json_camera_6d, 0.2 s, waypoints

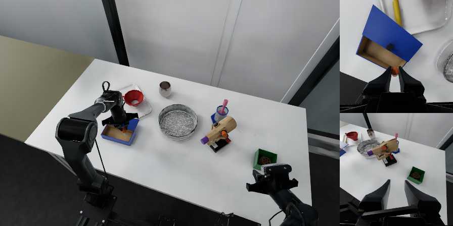R 330 217 724, -6 -24 97, 100 -8 4, 33. L -225 71 976, 2 61 79, 96 -22 15, 17. Camera 928, -1 -58 -82
{"right": {"position": [0.330, 0.217, 0.724], "rotation": [-0.064, -0.967, -0.247, 0.996, -0.077, 0.045], "gripper": 0.033}, "left": {"position": [-0.225, 0.071, 0.976], "rotation": [-0.262, -0.758, 0.598, 0.965, -0.219, 0.145], "gripper": 0.017}}

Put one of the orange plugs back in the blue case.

{"right": {"position": [0.330, 0.217, 0.724], "rotation": [-0.063, -0.967, -0.246, 0.996, -0.076, 0.045], "gripper": 0.033}, "left": {"position": [-0.225, 0.080, 0.979], "rotation": [-0.260, -0.731, 0.631, 0.965, -0.216, 0.148], "gripper": 0.004}}
